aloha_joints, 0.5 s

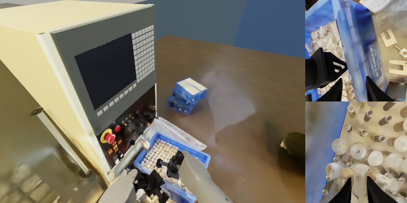R joints -17 -3 25 59 53 -26 62, 558 -19 126, 6 26 -96, 97 -23 0, 21. L joints 4 27 -35 -93 -57 -22 52, 462 35 225, 18 -54 -82, -57 62 -53, 32. Torso joints -45. Base. Camera 155 61 1049, 76 1 -65, -1 -100 -3
[0.078, 0.463, -0.618, -1.619, -1.000, -0.391, 0.904, 0.35, -0.289, -0.051, 0.438, 1.027, 0.925, -0.453, 1.079, 0.23, -0.045, 0.000, 0.000, 0.000]

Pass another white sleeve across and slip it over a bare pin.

[0.078, 0.463, -0.618, -1.619, -1.000, -0.391, 0.904, 0.36, -0.289, -0.051, 0.438, 1.027, 0.925, -0.453, 1.079, 0.05, -0.045, 0.000, 0.000, 0.000]
